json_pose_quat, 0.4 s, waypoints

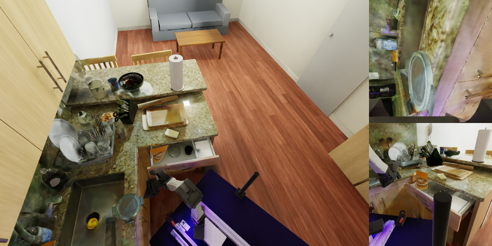R 370 -102 180, 83 35 -43, -31 -33 -89, 46. Camera 81 210 1426, 6 -62 -78, -100 -9 0
{"arm": {"position": [0.370, -0.102, 0.180], "rotation": [0.418, -0.743, 0.400, -0.336], "gripper": 0.046}}

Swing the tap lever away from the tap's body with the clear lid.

{"arm": {"position": [0.370, -0.093, 0.169], "rotation": [0.481, -0.686, 0.454, -0.303]}}
